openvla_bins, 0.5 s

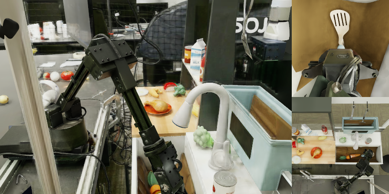R 54 309 556, 3 92 40, -98 9 -15, 32. Camera 549, -2 -92 -40

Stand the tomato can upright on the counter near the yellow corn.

137 43 92 108 53 82 255
